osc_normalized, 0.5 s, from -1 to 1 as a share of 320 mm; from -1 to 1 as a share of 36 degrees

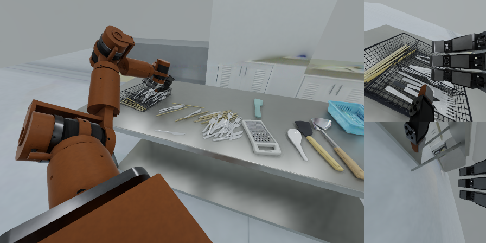R 501 -437 -225, 58 13 -80, -15 99 5, 114, tips -129 -30 147, -227 -163 111, -203 -195 108, -176 -221 95. L 527 983 70, -56 11 -82, -19 95 25, 26, tips -133 66 123, -123 96 122, -98 121 121, -74 145 110. Base. Head 53 35. Camera 57 44 513, 50 65 -57, 80 -60 0

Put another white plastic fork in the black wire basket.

[0.000, 0.000, 0.000, 0.000, 0.000, 0.000, -1.00, 0.000, 0.000, 0.000, 0.000, 0.000, 0.000, 0.000, 0.000, 0.000, 0.000, 0.000, 0.000, 0.003, -0.001, 0.065, -0.001, -0.008, 0.004, 0.59, 0.000, 0.000, 0.000, 0.000, 0.000, 0.000, 0.000, 0.000, 0.000, 0.000, 0.000, 0.000, 0.000, 0.000, 0.000, 0.000, 0.000]
